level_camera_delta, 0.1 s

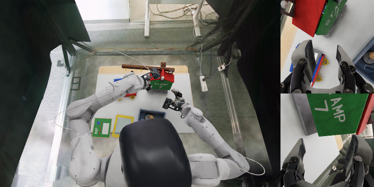R 211 1058 439, -42 44 79, 31 -75 58, 74. L 54 989 490, 44 81 38, 45 17 -88, 39. Camera 1239, -1 92 39, 100 1 0

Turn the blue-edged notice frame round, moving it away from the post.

R497504490489512508492 L478517501502517505501
